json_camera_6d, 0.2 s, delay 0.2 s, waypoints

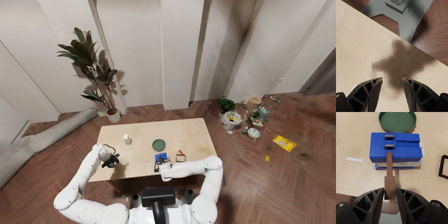R -45 465 1151, -14 24 96, 96 -21 20, 16. L -435 437 1144, 17 65 74, -78 55 -30, 30. Camera 1257, 0 -68 -73
{"right": {"position": [-0.045, 0.465, 1.151], "rotation": [-0.252, -0.946, 0.202, 0.957, -0.213, 0.195], "gripper": 0.016}, "left": {"position": [-0.435, 0.437, 1.144], "rotation": [0.602, 0.524, -0.603, -0.780, 0.547, -0.304], "gripper": 0.030}}

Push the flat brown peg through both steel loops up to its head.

{"right": {"position": [-0.047, 0.462, 1.159], "rotation": [-0.250, -0.947, 0.202, 0.957, -0.211, 0.197], "gripper": 0.000}, "left": {"position": [-0.434, 0.437, 1.144], "rotation": [0.604, 0.522, -0.603, -0.778, 0.549, -0.304], "gripper": 0.030}}
